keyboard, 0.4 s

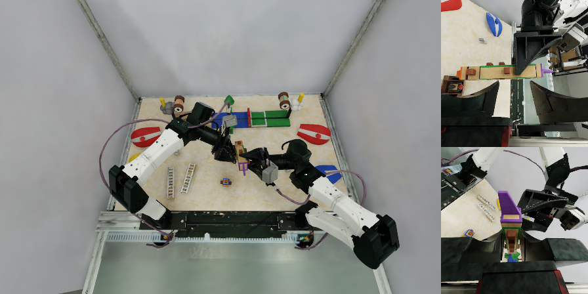R 57 694 332, -100 3 -4, -5 -82 57, 31. L 23 692 350, 89 38 -25, 0 -56 -83, 73. Camera 972, -3 87 49, 100 4 0

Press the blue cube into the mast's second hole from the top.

R> x31 L> a30 r13 w7
